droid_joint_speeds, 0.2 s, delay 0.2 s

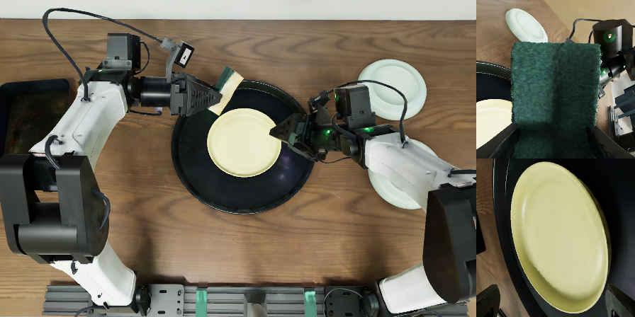R joints 11 101 53 -11 -42 37, 354 -66 82, 23 73 -64, -12 -63 -76, 71. L joints 0 110 79 -34 74 18, 402 87 201, 11 -96 -26, -67 -26 69, 42. Camera 63 35 788, 32 0 -95, 1 -100 0

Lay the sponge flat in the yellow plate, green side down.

[0.07, -0.22, -0.48, 1.25, 0.04, 0.90, 0.09, -0.11, -0.05, -0.71, 2.24, -0.20, -2.25, 1.00]
